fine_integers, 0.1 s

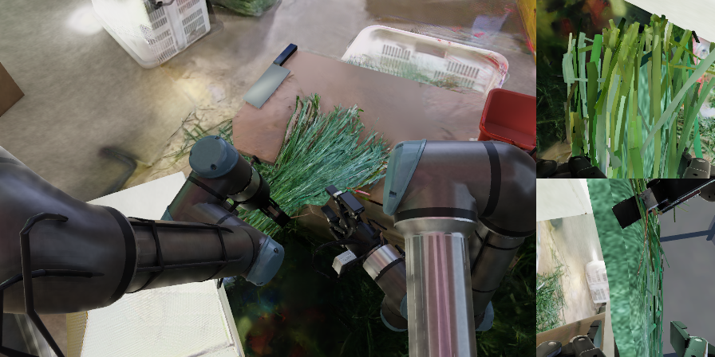R 555 -24 18, 82 58 0, 9 -13 99, 71. L 522 101 20, 24 -25 -94, 70 71 -1, 75. Camera 10 -2 853, 58 12 -81, 7 -99 -9
55546,-2431,1818,10044,16150,17511,7139,52156,10098,1952,10683,26036,-1998,7505

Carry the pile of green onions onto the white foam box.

57964,-797,2113,9950,16171,17566,7160,52158,10107,1953,10684,26037,-1992,3525
